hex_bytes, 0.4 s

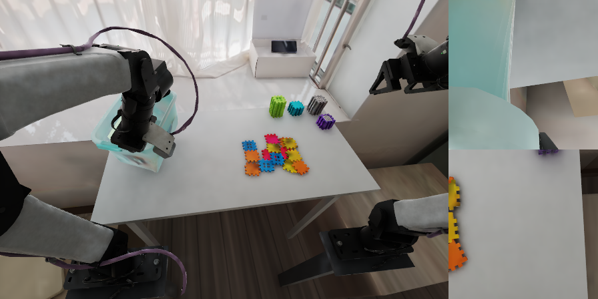R 425 256 414, -4 90 43, 100 0 10, 90. L -216 399 323, -37 92 10, -14 5 -99, 11. Camera 560, 4 78 63, 100 -5 0

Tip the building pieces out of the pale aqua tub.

80080080080080080000083D7FD891800800800FFF
